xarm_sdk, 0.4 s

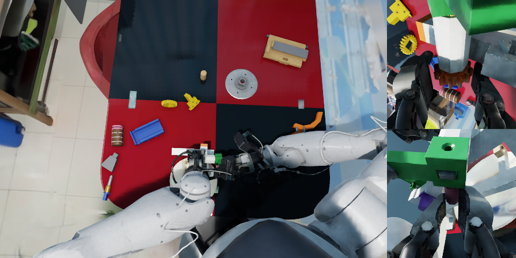R 237 -135 124, 42 91 -8, 59 -34 -73, 13. L 321 -91 154, 38 -33 -86, -65 57 -50, 41. Camera 253 -33 994, 17 -14 -97, -64 -77 0
right.set_servo_cartesian([237.3, -134.8, 124.0, -96.2, -42.5, -20.5])
right.set_gripper_position(92)
left.set_servo_cartesian([320.8, -91.4, 154.2, -149.8, 0.4, -131.4])
left.set_gripper_position(291)

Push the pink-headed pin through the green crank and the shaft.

right.set_servo_cartesian([239.1, -139.1, 123.8, -99.7, -44.3, -16.4])
right.set_gripper_position(0)
left.set_gripper_position(4)
